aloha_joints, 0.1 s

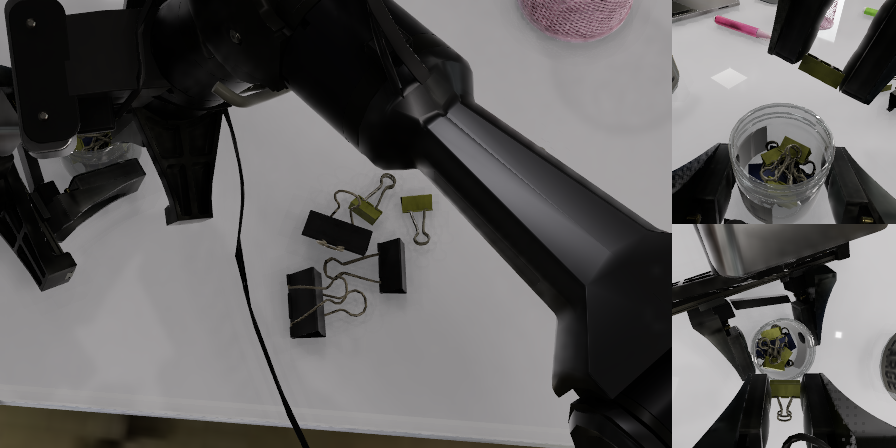R joints 43 122 -106 12 50 -63, 349 99 94, 15 40 -91, 95 20 24, 17. L joints -1 121 -40 66 -57 -22, 353 126 28, 50 -76 -41, -83 -56 2, 49. Camera 10 1 853, 34 -3 -94, 5 -100 5
[-0.026, 2.106, -0.700, 1.159, -0.996, -0.386, 0.55, 0.747, 2.138, -1.849, 0.215, 0.881, -1.097, 0.19]

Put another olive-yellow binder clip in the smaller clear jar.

[-0.026, 2.106, -0.700, 1.159, -0.996, -0.386, 0.49, 0.789, 2.203, -1.938, 0.211, 0.841, -1.048, 0.13]
